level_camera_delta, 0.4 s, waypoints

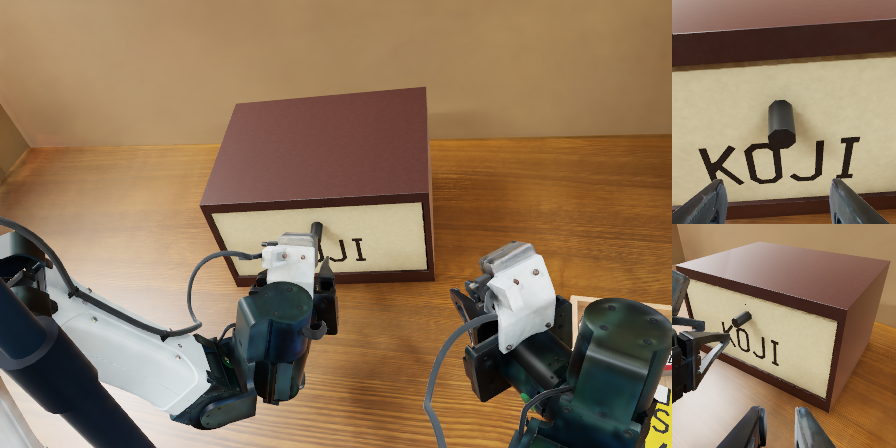R 50 476 350, -44 17 88, 89 0 45, 13. L -131 565 488, 12 19 98, 99 5 -13, 44. Camera 700, -12 71 70, 99 16 0

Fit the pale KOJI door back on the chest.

R500500500500500500499 L478472460505496493501
